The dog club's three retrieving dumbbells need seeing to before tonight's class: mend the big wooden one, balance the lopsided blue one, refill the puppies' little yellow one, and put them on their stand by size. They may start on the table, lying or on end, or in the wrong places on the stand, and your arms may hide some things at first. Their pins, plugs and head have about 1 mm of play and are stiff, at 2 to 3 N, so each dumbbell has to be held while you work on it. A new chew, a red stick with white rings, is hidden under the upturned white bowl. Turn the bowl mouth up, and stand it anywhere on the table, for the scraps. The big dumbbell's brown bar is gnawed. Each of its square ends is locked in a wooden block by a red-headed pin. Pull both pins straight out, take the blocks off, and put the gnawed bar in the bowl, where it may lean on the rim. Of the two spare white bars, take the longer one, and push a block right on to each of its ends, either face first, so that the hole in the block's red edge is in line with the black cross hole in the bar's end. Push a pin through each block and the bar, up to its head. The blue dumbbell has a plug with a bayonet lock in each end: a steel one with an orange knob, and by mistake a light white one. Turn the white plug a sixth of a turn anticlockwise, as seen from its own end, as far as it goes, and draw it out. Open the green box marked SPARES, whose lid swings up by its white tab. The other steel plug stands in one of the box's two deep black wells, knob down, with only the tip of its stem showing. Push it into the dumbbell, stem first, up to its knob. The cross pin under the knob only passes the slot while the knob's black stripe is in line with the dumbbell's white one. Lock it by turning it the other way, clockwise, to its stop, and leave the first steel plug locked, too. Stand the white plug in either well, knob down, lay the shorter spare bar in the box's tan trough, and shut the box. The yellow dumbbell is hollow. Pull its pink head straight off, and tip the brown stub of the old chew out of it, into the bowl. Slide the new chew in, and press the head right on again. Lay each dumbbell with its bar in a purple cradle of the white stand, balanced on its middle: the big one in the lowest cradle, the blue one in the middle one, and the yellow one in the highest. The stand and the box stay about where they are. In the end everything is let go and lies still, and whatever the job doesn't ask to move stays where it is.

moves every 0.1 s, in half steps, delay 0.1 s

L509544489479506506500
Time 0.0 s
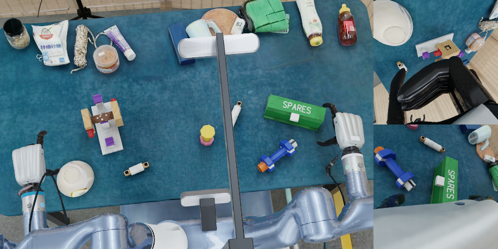C570 R607831367442572539512461591102e638759294 L407820340538574555471453583101e401750265

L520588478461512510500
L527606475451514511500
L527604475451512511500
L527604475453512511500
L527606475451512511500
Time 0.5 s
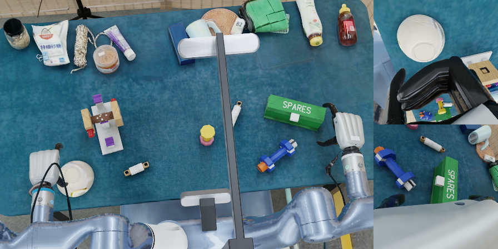C570 R607831367442572539512461591102e638759294 L412845334532593517484487598101e401749272

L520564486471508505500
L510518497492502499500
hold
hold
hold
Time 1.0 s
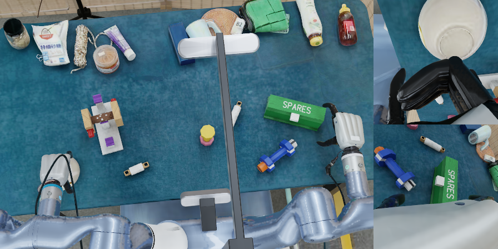C570 R607831367442572539512461591102e638759294 L414853332530595504487500599101e401750277

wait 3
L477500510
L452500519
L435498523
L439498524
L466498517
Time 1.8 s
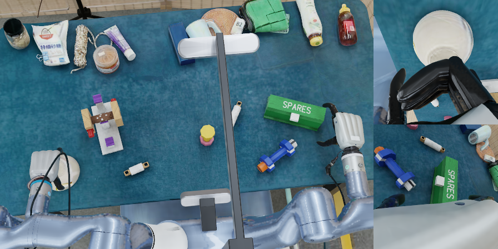C570 R607831367442572539512461591102e638759294 L403853336531595504487500599101e401748279

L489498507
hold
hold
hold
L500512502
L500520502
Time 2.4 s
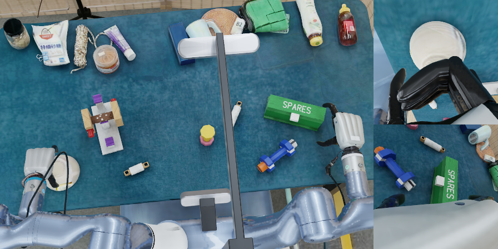C570 R607831367442572539512461591102e638759294 L402854337530595504488500599101e401749280

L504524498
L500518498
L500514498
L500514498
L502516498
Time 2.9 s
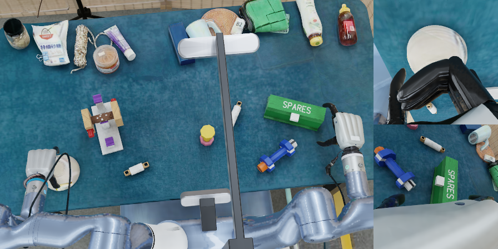C570 R607831367442572539512461591102e638759294 L402858337530595504488500599101e401753280

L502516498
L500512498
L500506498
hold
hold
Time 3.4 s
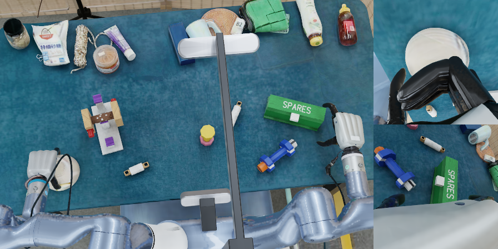C570 R607831367442572539512461591102e638759294 L402860337530595504488500599101e401755280

hold
R500500500500500500460 L500502498500500498460
R500500500500500500460 L500502500500500498460
R500500500500500500460 L500504498498500500460
R500500500500500500472 L500502498498500500460
R500500500500500500488 L500502498498500500460
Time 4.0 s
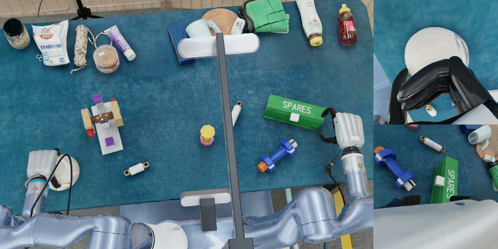C570 R607831367442572539512461591032e638759294 L402860337531595504488499599093e401755280

hold
hold
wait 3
R472500499497494508500 L500480498
R446502498495490513500 L500460498
R414502497490484521500 L520446504499492492490
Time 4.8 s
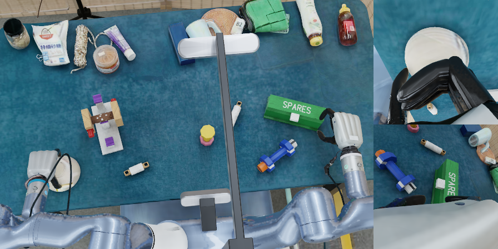C570 R602831367438570536511463592032e637759295 L403857336532595503488501599093e401751280

R396504495487480527500 L544442507496484481490
R386504494487478527500 L579456512490474465490
R386504494487478527500 L601468515485468454490
R386502496487478529500 L617476512483464448490
R386504496487480529500 L615476512483462448490
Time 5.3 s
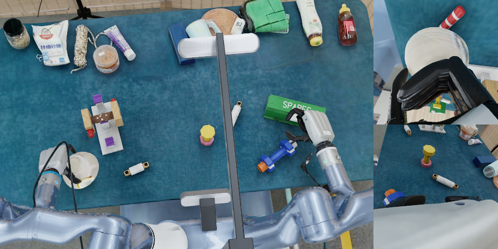C570 R575832366418555515501475597032e635762303 L425848337561579504468520592093e403740284

R386502496487480529500 L617478512481462448490
R384502496487478529500 L617478514481464448490
R386502496489478527500 L616478520481464448490
R386504496489478527500 L616480524481464450490
R386504496487480527500 L612480542483466452490
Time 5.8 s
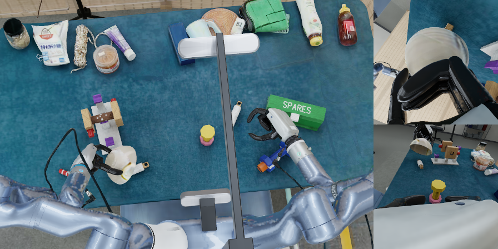C570 R546832365406533494489485598032e629770313 L455843341588544519457554572093e406739295

R388502496487480527500 L607482558483466452490
R406502496490482523500 L605482568485468452490
R424502498494484517500 L605484568485468452490
R460502500497492510500 L605484568485468452490
R486502501 L605482570483468454490
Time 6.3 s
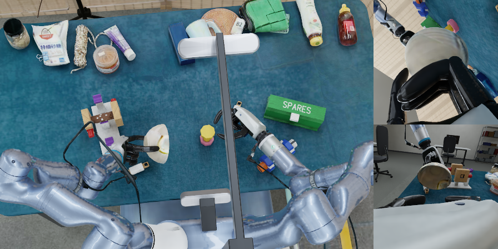C570 R526833364403515479477490597032e620778320 L483839356590508543469581550093e413747309

L605482568483468454490
L607482568485468452490
L591486556486474460490
L574488546489478467490
L537494526494488483490
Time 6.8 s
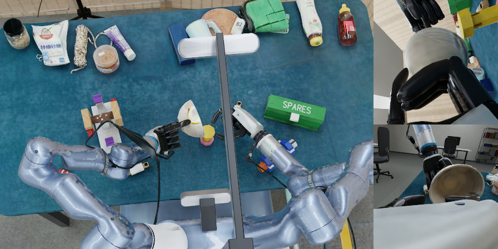C570 R526833364403515479477490597032e620779321 L507835372574484565492594532093e420758318

L511498507
L495500506
L493500505
L495500506
L495500506
L496500504
L496500504
L496500504
L496500504
L496500504
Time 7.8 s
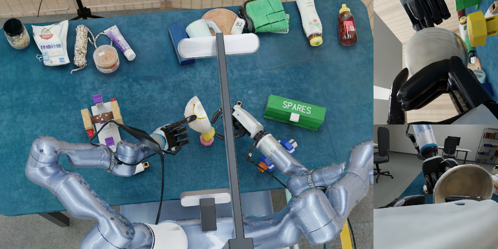C570 R525833364403515479477490597031e620779321 L508834372573483566494595531093e422760320

L496500504
hold
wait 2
R490504499
R482508496500498502500
R480510496500496504500
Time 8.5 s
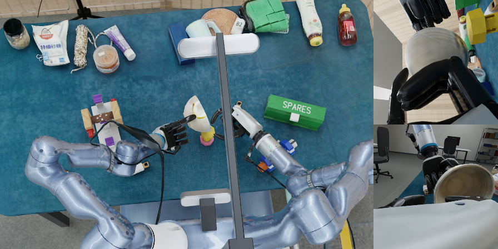C570 R524834364403514479477490597031e619780321 L508834373573483566494595531093e422760320

R484510496
R487508495
R488506495
R488508497500498502500
R488508499
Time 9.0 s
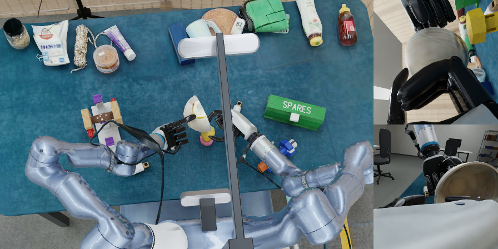C570 R520835363403512477476490597031e616783321 L508834373573483566494595531093e422760320

R490506497
R496502498
hold
hold
hold
R500500500500500498471
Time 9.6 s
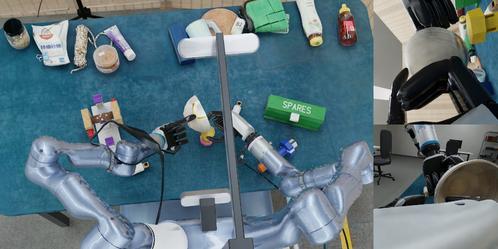C570 R519836363403512477475490596031e615784321 L508834373573483566494595531093e422760320

R500500500500500498471
hold
hold
hold
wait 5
L500502500500498500514
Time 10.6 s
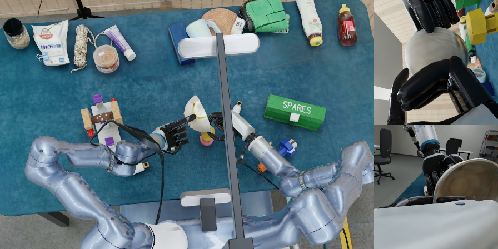C570 R519836363404513477475490596004e615784322 L508834373573483566494595531092e422760320

L500502500500498500513
L500502500500500500512
hold
hold
hold
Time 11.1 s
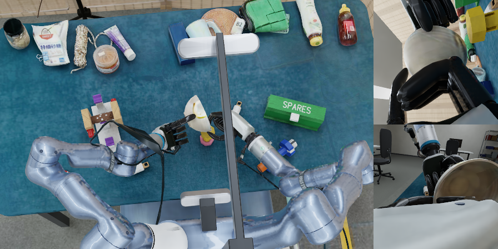C570 R519836363404513477475490596004e615784322 L508834373573483567493595531093e420760318

L483502488
L466502480
L445500472
L437494467
R500504504502500496500 L441492470
R499506508505498492500 L455488473
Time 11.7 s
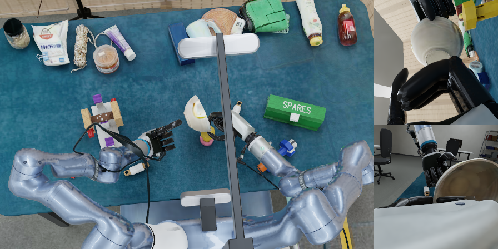C570 R519836363404514477475490596004e615783323 L494834367572483567493595531093e413757310

R493512525519494474500 L480490484
R489520543531492457500 L495496493
R482518552537490452500 L504498496
R480522554540488446500 L504498498
R478522558542486442500 L504498498
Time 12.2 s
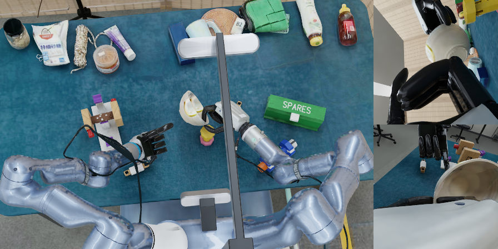C570 R516842373419555479460476589004e609779330 L491833365572483567493595531094e410754306

R478522560542486442500 L504498498
R478522558542488444500 L504498498
R478524556542488444500 L504498498
R476526554542488442500
R478528554542488442500
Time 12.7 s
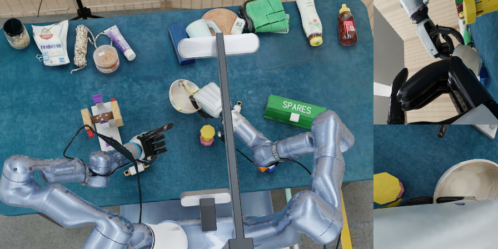C570 R512849389464593504435472571004e594774340 L492833365573483567493595531094e410754306

R479524544533490453500
R482522534526492463500
R492512519514494479500
R498506504505498494500
R504502502
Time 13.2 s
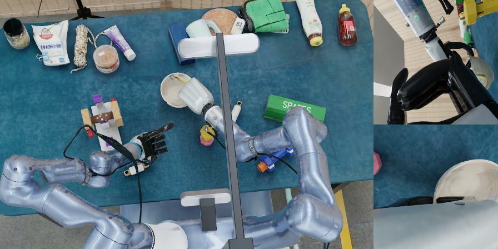C570 R508853396489597521424478561004e580774343 L492833365573483566494595531094e410754306

hold
hold
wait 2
R500512502496500498500
R500518500
R498518500494500497500
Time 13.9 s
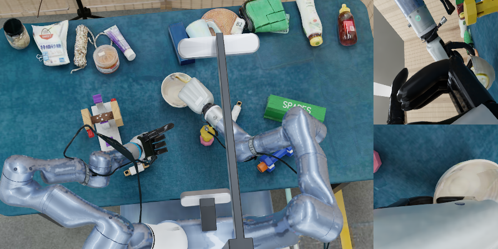C570 R508854396490598520424480562004e580774343 L492833365573483566494595531094e410754306

R498514500
R498512500
R498514498
R498516498
R500514500
